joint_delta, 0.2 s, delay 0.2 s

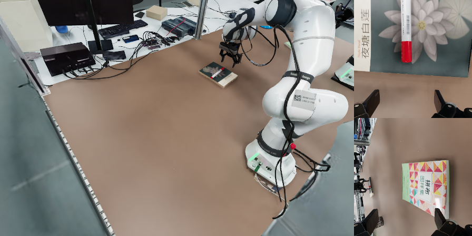R joints -24 27 -41 -115 50 85 -68, 349 -821 168, 28 76 -58, -20 -54 -82, 87. L joints -42 45 6 -91 -7 135 -132, 563 118 37, 0 0 -100, 99 17 0, 84. Camera -56 1151 773, 46 -46 -76, -63 -77 8

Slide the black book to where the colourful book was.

R500500500500500500500501 L507509501466493543515499
